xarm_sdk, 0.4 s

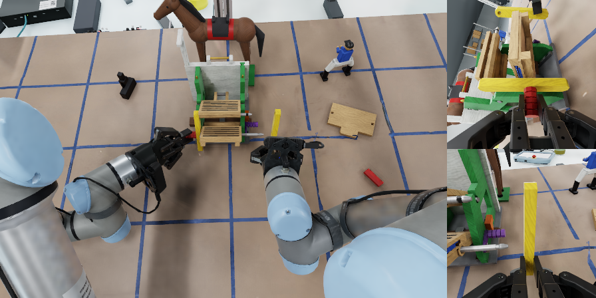R 500 -125 70, 77 -4 -63, -8 -100 -4, 13. L 529 110 90, 61 -73 -30, -43 2 -90, 20. Camera 175 -20 791, 40 4 -91, -2 -100 -5
right.set_servo_cartesian([500.1, -124.6, 70.4, -176.5, -50.6, -7.1])
right.set_gripper_position(123)
left.set_servo_cartesian([528.5, 109.7, 90.0, -108.4, -17.7, -134.6])
left.set_gripper_position(191)

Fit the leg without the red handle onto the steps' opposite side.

right.set_servo_cartesian([498.9, -117.4, 70.0, -179.8, -50.8, -2.4])
right.set_gripper_position(1)
left.set_servo_cartesian([528.6, 109.7, 89.9, -108.4, -17.7, -134.6])
left.set_gripper_position(0)
